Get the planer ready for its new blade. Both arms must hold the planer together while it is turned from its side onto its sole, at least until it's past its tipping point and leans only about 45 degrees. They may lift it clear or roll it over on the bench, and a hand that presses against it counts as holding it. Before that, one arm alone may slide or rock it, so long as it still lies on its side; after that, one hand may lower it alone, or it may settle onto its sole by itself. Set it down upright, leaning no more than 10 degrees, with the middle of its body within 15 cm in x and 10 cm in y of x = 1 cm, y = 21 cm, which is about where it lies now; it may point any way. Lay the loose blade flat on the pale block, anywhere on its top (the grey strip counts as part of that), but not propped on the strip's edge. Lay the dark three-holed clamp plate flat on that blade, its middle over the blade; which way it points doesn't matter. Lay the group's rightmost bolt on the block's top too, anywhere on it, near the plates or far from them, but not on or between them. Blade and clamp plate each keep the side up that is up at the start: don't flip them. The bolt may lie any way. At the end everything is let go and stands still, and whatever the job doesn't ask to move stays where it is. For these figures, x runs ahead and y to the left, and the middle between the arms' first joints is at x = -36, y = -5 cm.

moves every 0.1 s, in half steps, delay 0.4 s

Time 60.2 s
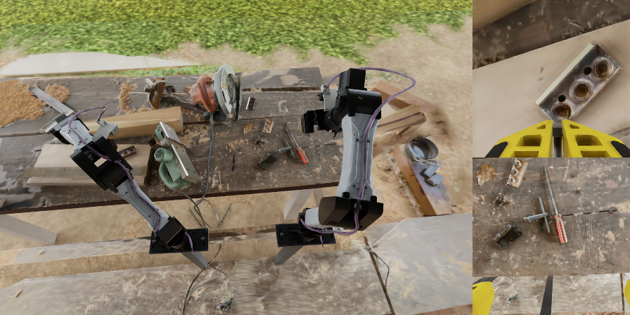C560 R566661368495590544600502507094 L368718381514594532596495471006

L465468520515492506495
L467466520515494506495
L471466519515494506495
L473464519515494506495
L473464519517494506495
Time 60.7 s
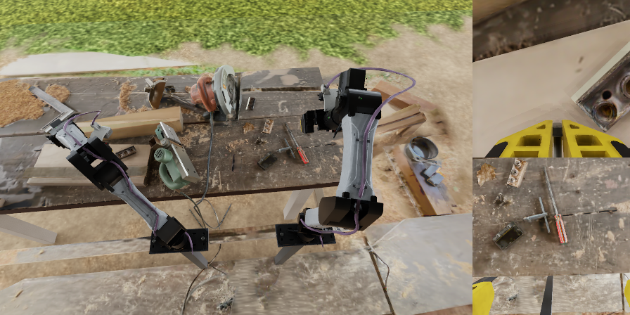C560 R566661368495590544600502507094 L361722381512594532597496475006

L475466521517494506495
L477462519517496506495
L483460520515496506495
L486460518516496504495
L486460518516496504495
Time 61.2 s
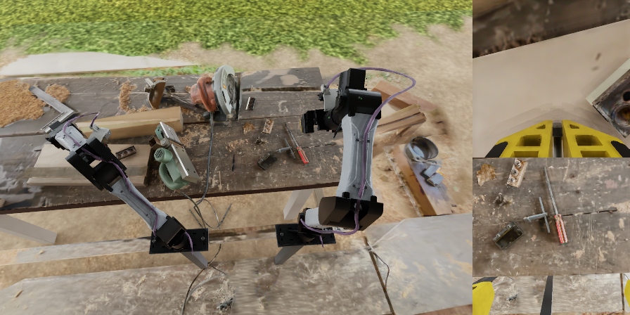C560 R566661368495590544600502507094 L359725381511594532597497476006

L486458516516498504495
L488460517516498504495
L490460517514498504495
L492462517514498504495
L496466514512500503495
L499472508508500503495
L500476504
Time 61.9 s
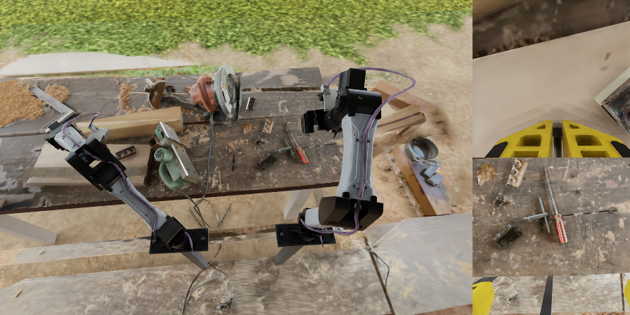C560 R566661368495590544600502507094 L358724382510593534597497478006

L500480502
L498486500
L500494500
hold
hold
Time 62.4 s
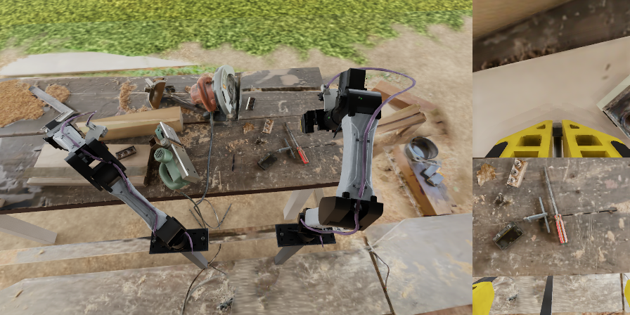C560 R566661368495590544600502507094 L357721384509592538598499478006

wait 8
R488506500502496502500 L498510498
R478512501504492502500 L498516498
R451526502507480507500 L496528500
R429532503513472512500 L494540499
R423528506516470514500 L495550495
R418526510520468515500 L499552494
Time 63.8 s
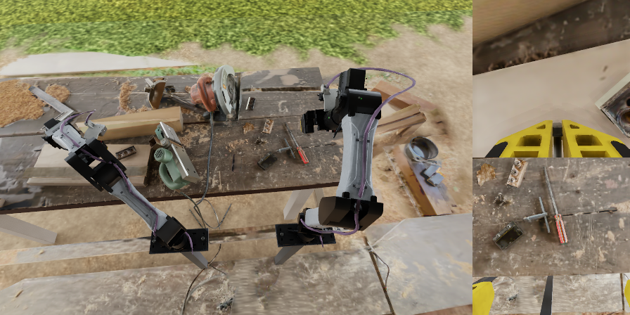C560 R565662368495590543600502508094 L357720384508592539598500478006

R415524516522468517500 L499552492495500495495
R417524516520468517500 L499550492495500495495
R417524518522468517500 L501548492495500493518
R415524520522466517500 L503550490495500493518
R415524516522468517500 L505550491493500493514
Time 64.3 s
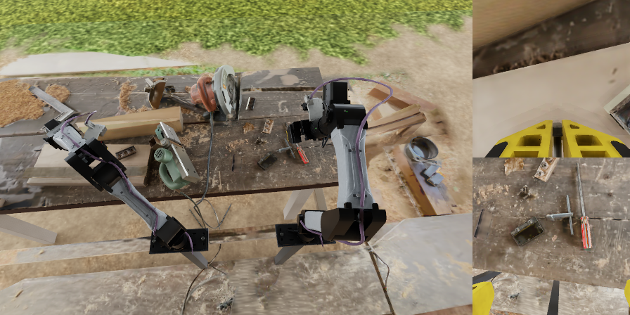C560 R552671367481587545596507526094 L356721385506591541598503478006

R413522517522468519500 L507550491493500491500
R411522517524466519500 L507546491493500491500
R415518516522468519500 L507546491493500491500
R413518515522468519500 L507522491495500493500
R411516515524466521500 L505490493497500496500
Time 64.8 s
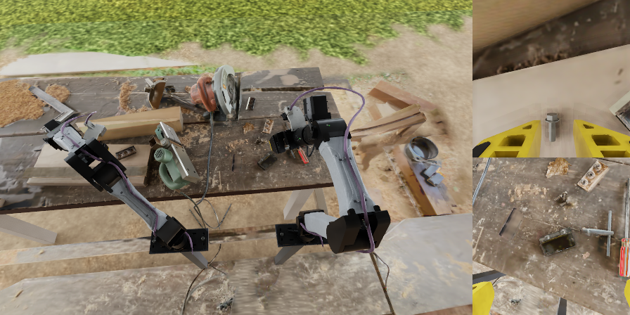C560 R537680367465582545588512546094 L355721385506591541598504478023

R413518515524466521500 L502462496
R412520513524466521495 L511442495501498492500
R407520515524464519495 L521428493502496486500
R410520513522466519500 L532426490502496480500
R407520515522464519500 L546424488501494472500
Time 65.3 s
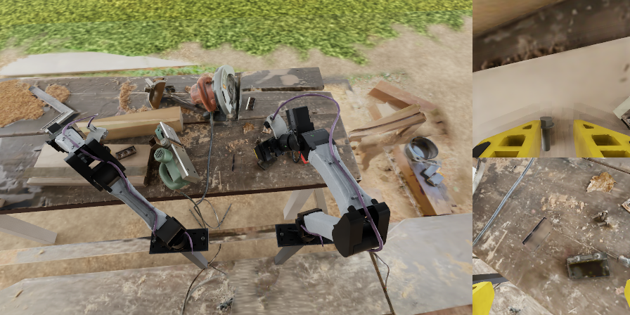C560 R522688367449574543576516564094 L356725384509592539598500479023

R408520513524464521500 L556422487502492466500
R410518511522464521500 L558424487504490464500
R410520509524464521500 L565436484505488460494
R408518509523464523500 L567446480505488458494
R411516505524464521500 L565448484505488462500
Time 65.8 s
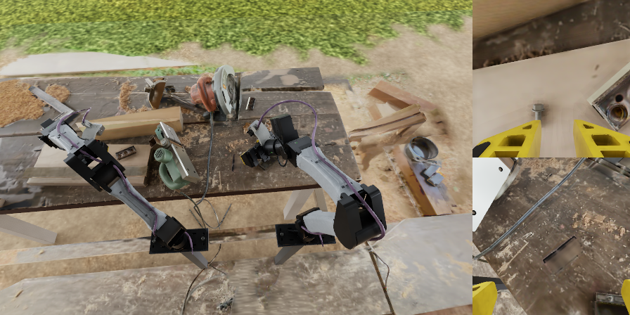C560 R506696368435566536560516578090 L359716383517591539598490481023

R409518503523464523500 L568452484505488460500
R409516505523462523500 L571452483507488461500
R413516501523464523500 L568452484509488463500
R413520501522464521500 L566452484509488463493
R409516501523464523500 L564452488509488463493
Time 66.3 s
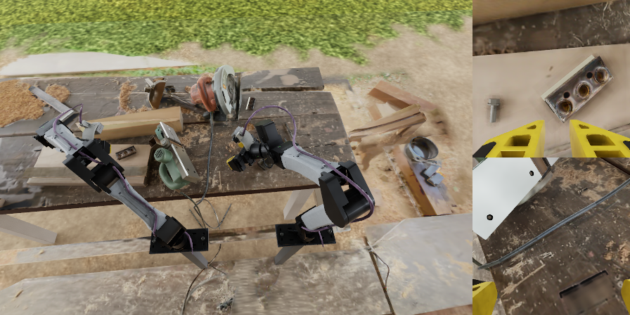C560 R491704369423558527542514590090 L368714380534585540594468488017

R411512501523466523500 L562452490508488465500
R409508505523468523500 L564452488509486463500
R406502506525468523500 L566452486509486461500
R413500505523470523500 L562450488509486463500
R424498498518474520500 L560452489509486463500
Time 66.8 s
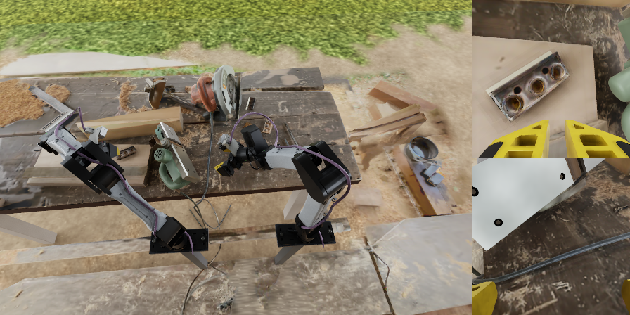C560 R477715368415551513522512597090 L379714376550575543584447495011

R435496490514480516500 L560452491509486463500
R444492483510484513500 L562452490509486461500
R448490477509486511500 L562452490509486459500
R459492471505490509500 L562452488509486459495
R466492469503492506500 L560452489509486461495
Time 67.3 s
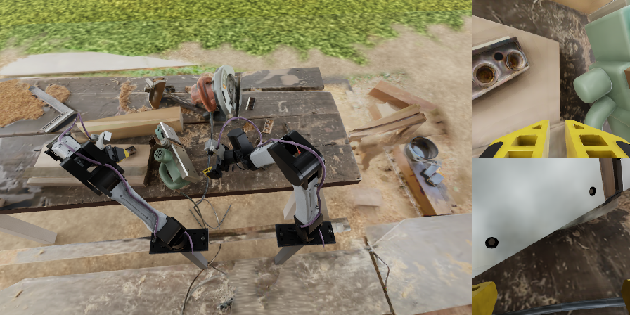C560 R463720369410543505508505600090 L389714373562562548570429500011

R473494474501494506500 L543450493510488471500
R471496470501496504500 L535450496509490477496
R471498470 L531450496511490479500
R475500473 L531454494508492481500
R479504477 L525456495508494485500
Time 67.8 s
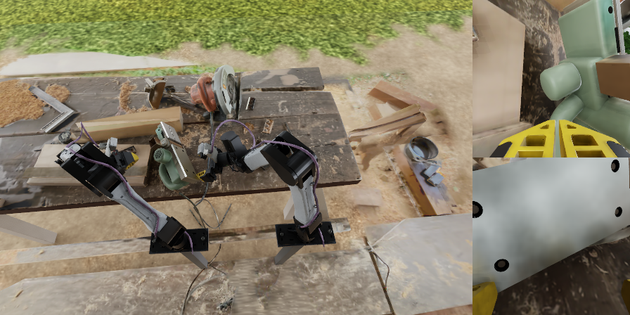C560 R457719365408540500501503600090 L400713370571545554551414505002

R482506482 L514456500507496491500
R479506477502502500500 L510458501507496495500
R475504473 L510460499505496495500
R477504475 L510462499504498497500
R479506475 L510462499504498497500
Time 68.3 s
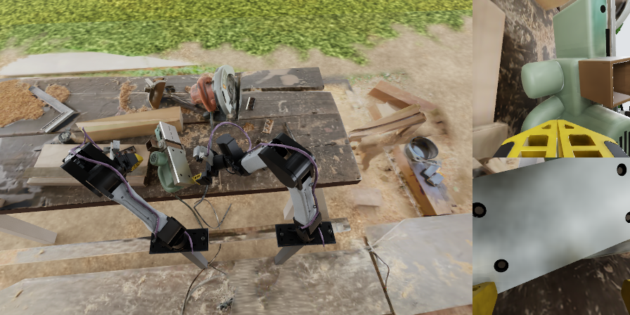C560 R454718362408539499500502600090 L404712370573538557543410505000

R483508478 L508466499
R484508480 L506478499
R486510482 L504492499
R488510482
R490510485
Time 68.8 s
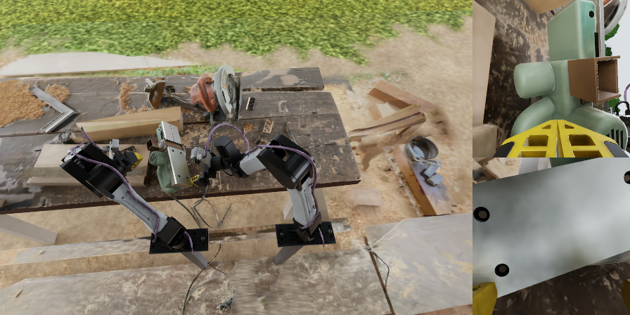C560 R451717360408538500501501600089 L404708370572536559542410503000

R490510485
R490510485
R492510485
R495512489
R500514496
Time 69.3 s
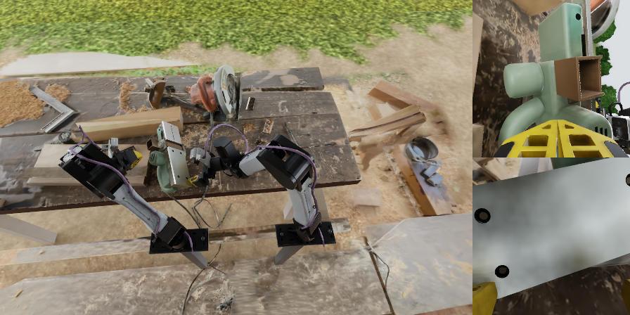C560 R451717359407538500501501600089 L405707370573535559541409503000

R504514499
R504514497
R504514497
R504514497
R504512499
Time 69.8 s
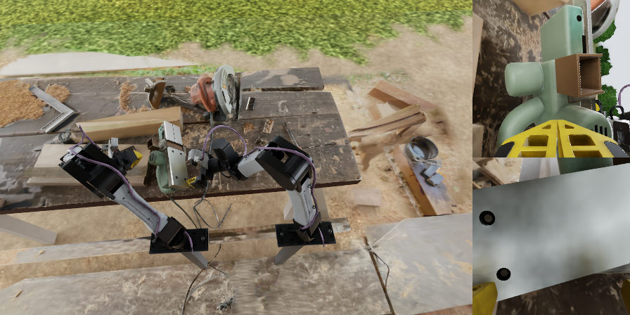C560 R449717358407537501501500600089 L405707370573535559541409503000

R504512499
R504514499
R504512499
R504512499
R504512499
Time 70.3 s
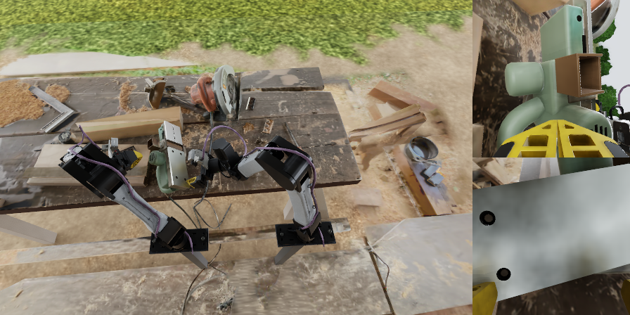C560 R449717358407537501501500600089 L405707369573535559541409503000

R504512499
R505514507 L499508492
R506514517499496496500 L498514484
R505516537499488496500 L501524472
R507514557499482496500 L505530462
R511514574501478494500 L520528472
R515512587503480494500 L528520487500504504500
R518502585504478499500 L534506504499506506500
R515482572503472504500 L533488512501506508500
R512470566503468508500 L534474518501506510500
R513468560501470508500 L532470520501504508500
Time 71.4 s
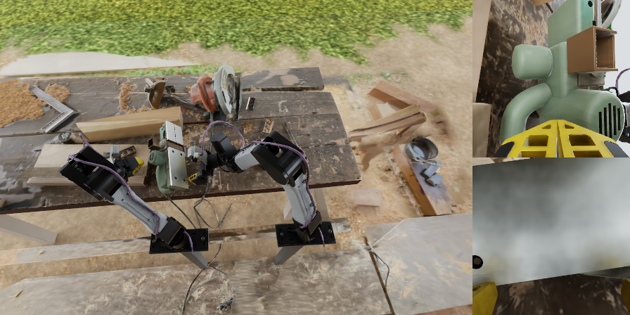C560 R448723366409540490491503600089 L407712364573533560537407505000

R517470542499474508500 L528474516
R516474532497478508500 L530476518498504502500
R513474528497480508500 L530478518498504502500
R509470527497484508500 L524476517500504504500
R505468521499488508500 L524476517499504506500
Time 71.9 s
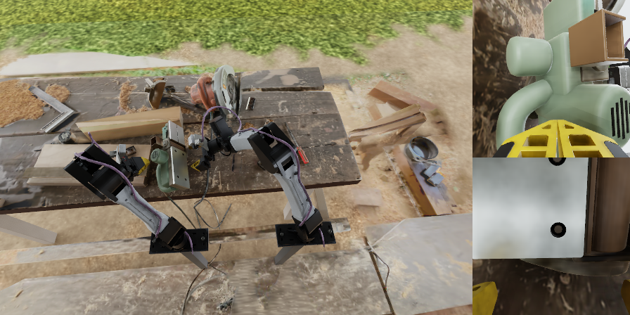C560 R448725379412542478477501597089 L412711366573536558542409504000

R504466515499494510500 L522478515500504504500
R499462512500494512500 L520480515499504506500
R494458515500496514500 L520482515499504506500
R492454515502496514500 L517484510499504506500
R488450515504496517500 L517484510499504506500
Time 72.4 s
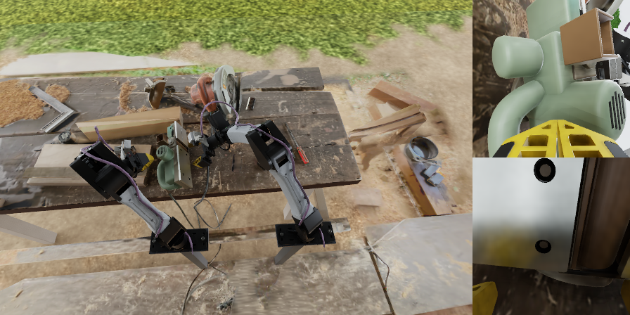C560 R448728381415544471469504595089 L416709368574538555543410505000

R482448512504496517500 L517484510499504506500
R482444512506496517500 L513486508501504506500
R482442512506494517500 L511486505501504506500
R482440512508494519500 L508488503
R482438512508494519500 L508488503
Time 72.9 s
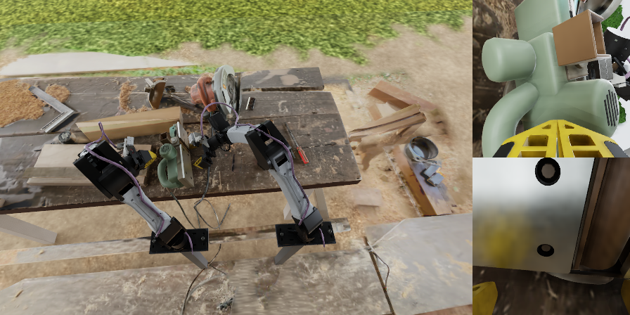C560 R449730381415545471470507595089 L418708370574539554544410505000

R482438512508494519500 L508488503
R482438512508494519500 L506488503
R485440510510494519500 L506490501
R485444510510494519500 L506494501
R493462505506496513500
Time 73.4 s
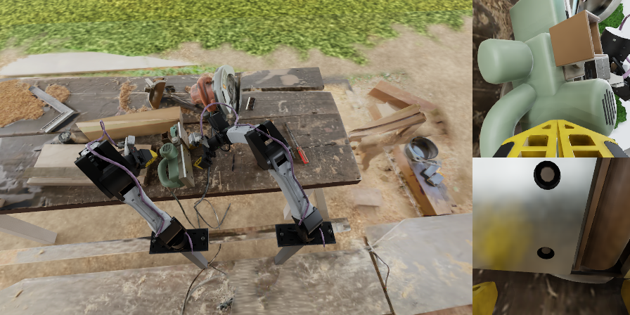C560 R449730382416545471471508595089 L419707370575540553544411505000

R498472502503496508500
R500476500503498506500
R500480500
R502486500
R502492500
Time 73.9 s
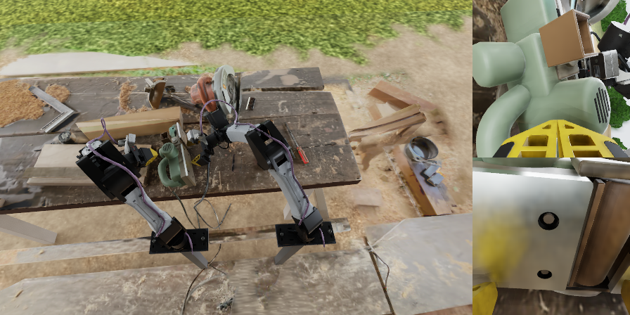C560 R446726383413540470469504595089 L420706371574541553546411504000

R504506500
R508520501497504492500
R508526501495504489500
R508524501495504489500
R508524501495504489500
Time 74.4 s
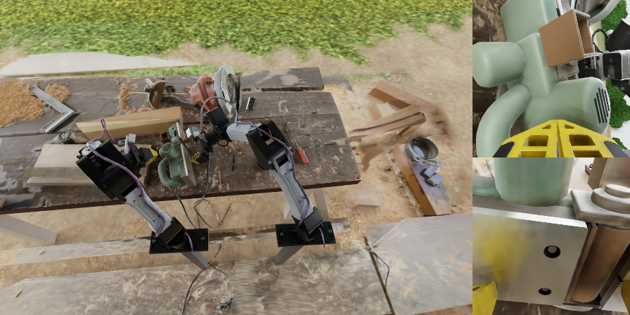C560 R445720383412535469466499594089 L420706371574541553546411504000

R506522503497504492500
R503518504497504494500
R503514504
R502512502
R502510502
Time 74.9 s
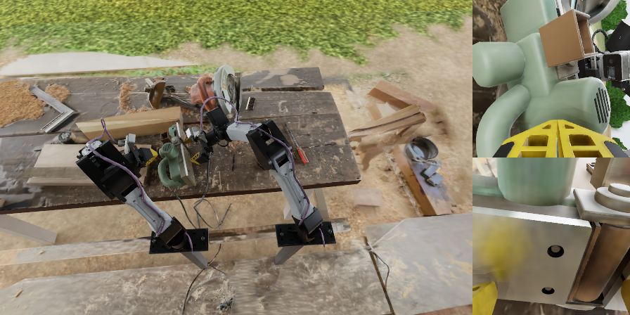C560 R446721382413537469467501594089 L420706371574541553546411504000

R502508502
R502508502
R496506498498500500500
R493506493500498500500
R484504486500496502500 L500504500
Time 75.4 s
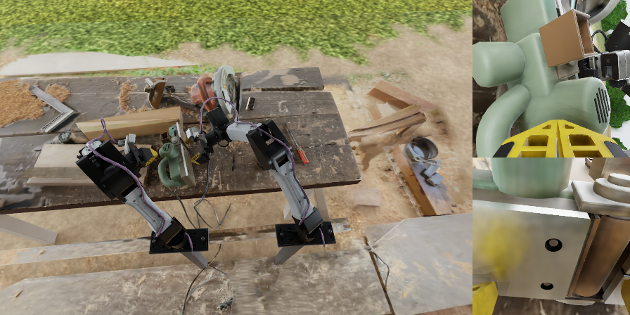C560 R446722383413539470468501595089 L420706371574541553546411504000

R473502476501492504500 L500504498
R465502471501490504500 L500506498500500498500
R456500464503488504500 L500506498
R449500455503488506500 L500506498
R444500447503486506500 L498506500
R441500440505486509500 L496506500
R438498434505486509500 L494506501
R434498429505490509500 L490506501
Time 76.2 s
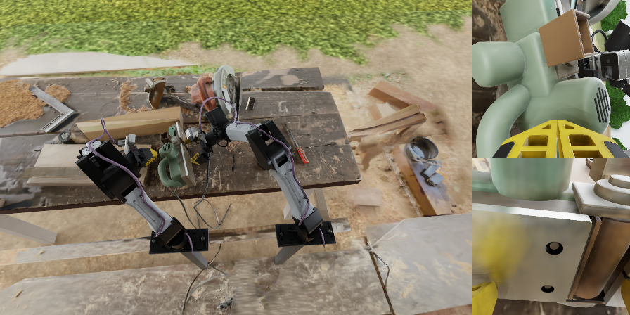C560 R445722383413539470468502595089 L420706371574541553546411504000

R431496425505494509500 L486506502
R429496423505496507500 L481506504
R425494420507496505500 L477506503
R423494420507494505500 L476504501
R500500500500500500500 L500500500500500500500
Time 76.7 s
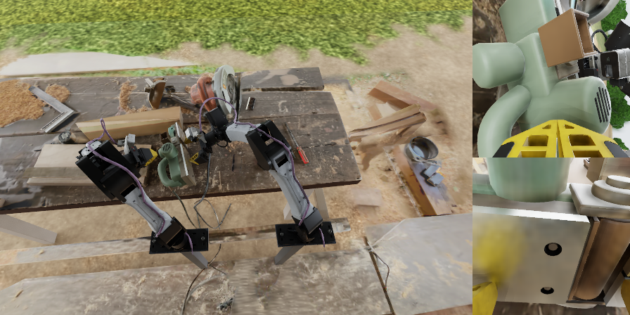C560 R445722383412537471469502595089 L419706371574541553547412503000

R500500500 L500500500
R499500496
R497500496
R495498495
R495498495
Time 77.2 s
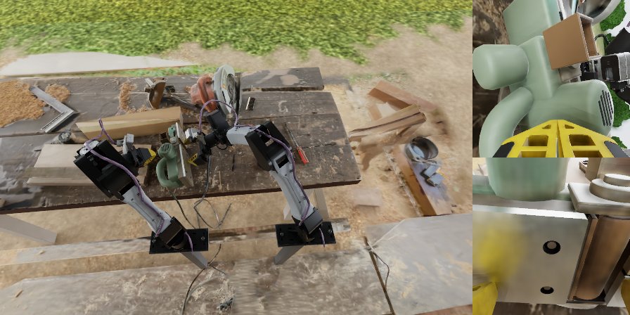C560 R444722382411536473472504596089 L418707371574540553546411502000

R494498497
R494498497
R491496493 L500500498498500498500
R485496490504496502500
R476496481506492503500 L500502496497500496500
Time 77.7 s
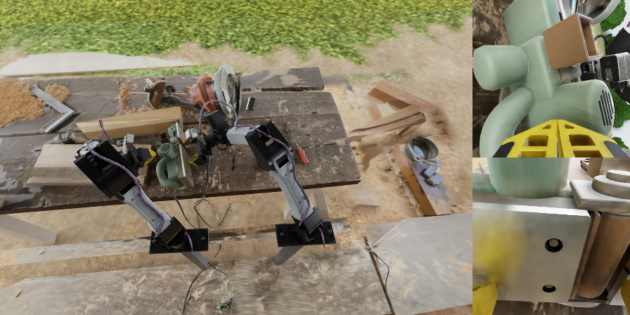C560 R444722382411536472472504596089 L418707371574540553547412502000

R467494472508488503500 L502502496497500496500
R458494465510484503500 L503502494495500495500
R449494455511482505500 L503502492495500493500
R446494447509482507500 L501502494495500493500
R441494438509482509500 L501502494495500493500
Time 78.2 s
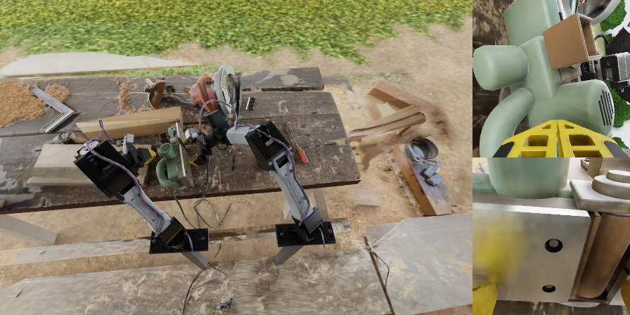C560 R444722382411537472472504596089 L418707371574540553547412502000

R436494432509482509500 L499502494495500493500
R431492425509482509500 L497502496495500493500
R427492424511484511500 L493502495493500493500
R425492422511486511500 L489502495493500493500
R421492422511488511500 L484502496493500493500
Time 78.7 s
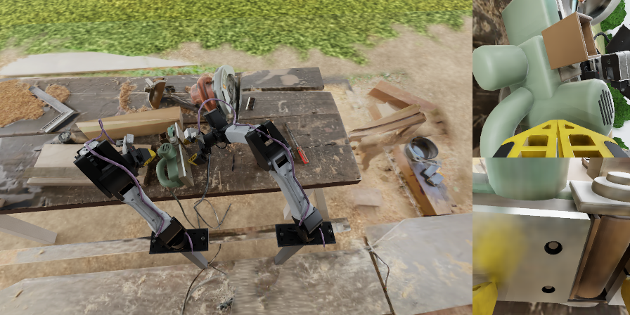C560 R444722382412538472471504596089 L418707371574540553547412502000

R423492422509488509500 L485502494495500493500
R423494422509488507500 L485502494495500495500
R423494420507486505500 L485502492495502495500
R423496420507486505500 L485504492495502495500
R423498420505486505500 L485504492493502495500
